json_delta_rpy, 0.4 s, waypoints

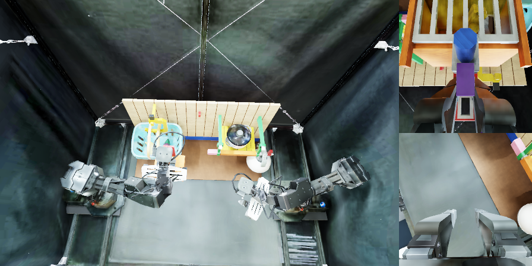R -43 -177 302, 21 45 -87, 90 -43 0, 29. L 73 114 406, 80 -4 -60, 5 100 0, 10. Camera -216 12 1228, 44 -1 -90, 2 -100 2

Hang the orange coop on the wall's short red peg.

{"right": {"position": {"x": -0.1, "y": 0.0, "z": 0.1}, "grip": 0.47}, "left": {"position": {"x": 26.9, "y": -79.3, "z": -45.4}, "rotation": {"roll": -0.2, "pitch": 0.1, "yaw": 2.5}, "grip": 0.00}}
